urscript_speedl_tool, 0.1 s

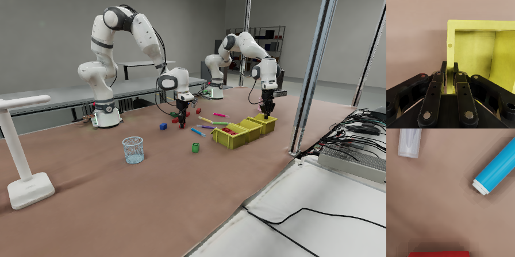R -67 486 1187, 0 100 0, -13 0 -99, 47. L 465 433 1186, 4 99 -16, -79 -7 -61, 10. Camera 505, 0 40 92, 100 0 0

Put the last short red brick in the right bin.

speedl(in_tool([0.012, 0.008, -0.118, 0.00, 0.02, -0.06]), a=5) # right
rq_move(235) # right
speedl(in_tool([0.000, 0.000, 0.000, 0.00, 0.00, 0.00]), a=5) # left
rq_move(254) # left
